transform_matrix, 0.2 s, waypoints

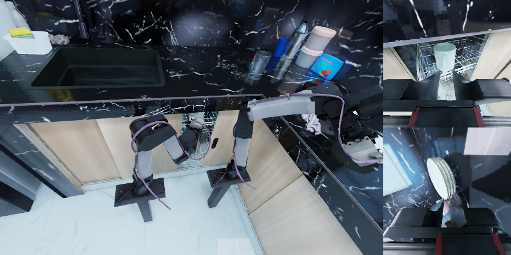R -118 -530 60, -29 -78 -56, 20 52 -83, 15. L 249 -79 -187, 91 -38 16, -39 -92 -1, 33. Camera -331 150 416, 65 -24 -72, -22 -97 11
right matrix: -0.934 0.204 -0.294 -0.118 0.357 0.520 -0.776 -0.530 -0.005 -0.829 -0.559 0.060; gripper: 0.015
left matrix: -0.153 -0.386 0.910 0.249 0.052 -0.922 -0.383 -0.079 0.987 -0.011 0.161 -0.187; gripper: 0.033

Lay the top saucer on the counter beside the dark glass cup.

right matrix: -0.937 0.194 -0.291 -0.121 0.350 0.520 -0.779 -0.536 0.000 -0.832 -0.555 0.055
left matrix: -0.149 -0.389 0.909 0.249 0.053 -0.921 -0.385 -0.078 0.987 -0.009 0.158 -0.187; gripper: 0.034
